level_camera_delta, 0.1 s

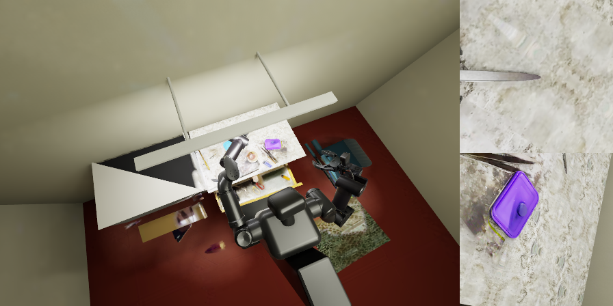R 611 1007 297, -53 60 60, 74 -1 67, 103. L 124 1189 471, 19 94 29, 84 0 -55, 32. Camera 1223, 0 95 30, 100 0 0

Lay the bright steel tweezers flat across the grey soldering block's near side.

L500501502500500499499
